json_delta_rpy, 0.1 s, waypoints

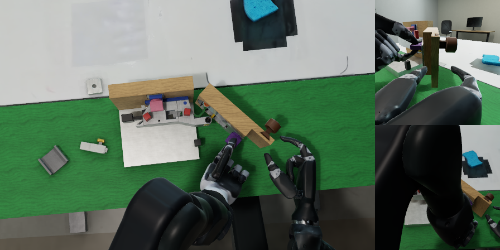R 392 -171 90, 71 70 1, 70 -71 0, 40, tips 6 91 174, 8 149 188, -6 94 121, -25 98 124, -43 98 120. L 413 -79 111, 90 -44 -4, -1 9 -100, 10, tips 5 121 161, 5 157 166, 14 113 108, 34 116 106, 51 119 104. Camera 306 23 1218, 13 -1 -99, -5 -100 0

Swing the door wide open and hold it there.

{"right": {"position": {"x": -1.6, "y": 2.5, "z": -1.0}, "rotation": {"roll": -0.2, "pitch": 0.0, "yaw": 0.6}, "grip": 0.41, "thumb": {"thumb_x": 0.0, "thumb_y": 0.6, "thumb_z": -0.2}, "index": {"index_x": 0.0, "index_y": 0.4, "index_z": 0.0}, "little": {"little_x": 0.0, "little_y": 0.0, "little_z": -0.1}}, "left": {"position": {"x": -0.3, "y": -0.5, "z": 0.2}, "rotation": {"roll": 0.0, "pitch": -0.2, "yaw": -0.1}, "grip": 0.00, "thumb": {"thumb_x": 0.0, "thumb_y": -1.0, "thumb_z": 0.4}}}
